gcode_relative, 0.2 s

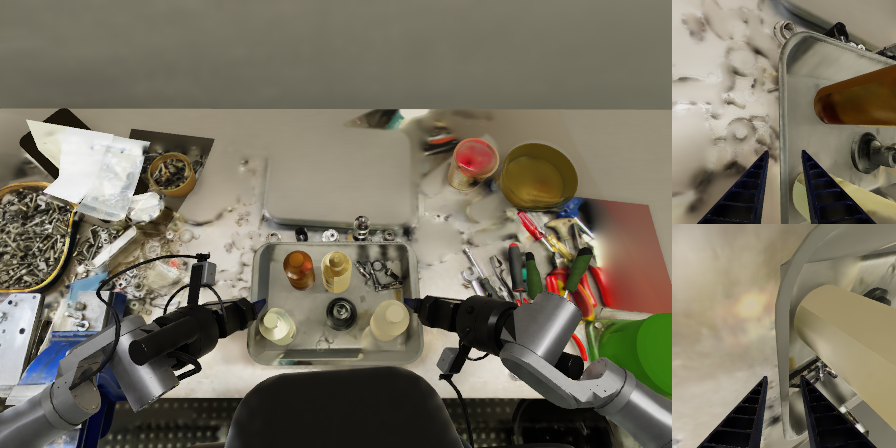R 278 -195 36, 29 44 -85, 6 88 47, 35. L 303 129 41, 44 -45 -78, -6 -88 47, 35. Camera 145 -24 866, 36 -3 -93, -8 -100 0

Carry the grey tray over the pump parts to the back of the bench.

T1 G91 G1 X0.1 Y1.2 Z-0.6 A0.0 B0.0 C0.0 S34.3
T2 G91 G1 X-0.2 Y-0.9 Z-2.4 A0.0 B0.0 C0.0 S34.1
